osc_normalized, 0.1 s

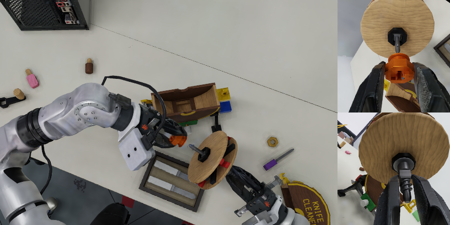R 257 -111 195, 32 92 24, 59 -39 71, 12. L 268 13 253, 12 -82 -56, -59 39 -71, 30. Camera 105 -38 942, 28 11 -95, 37 -93 0

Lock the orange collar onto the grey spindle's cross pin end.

[0.000, 0.000, 0.000, 0.000, 0.000, 0.000, 1.00, 0.000, -0.008, -0.005, 0.000, 0.000, 0.000, 1.00]
